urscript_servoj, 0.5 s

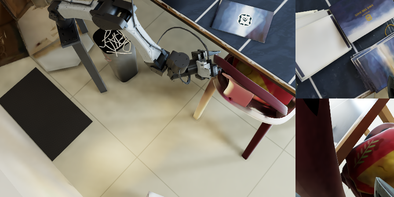R joints -48 160 102 46 -47 33, 516 -619 -7, 99 -1 -14, -10 -75 -66, 59. L joints 13 78 99 -83 5 12, 285 277 302, 48 2 -88, -1 -100 -2, 98. Camera 174 -1089 949, 4 40 -92, 94 -32 -10
servoj([-0.8352, 2.7855, 1.7766, 0.8014, -0.8185, 0.5740]) # right
rq_move(102) # right
servoj([0.2230, 1.3686, 1.7323, -1.4451, 0.0915, 0.2157]) # left
rq_move(0) # left

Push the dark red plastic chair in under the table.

servoj([-0.9365, 2.6240, 1.5187, 0.9770, -0.9189, 0.5457]) # right
rq_move(101) # right
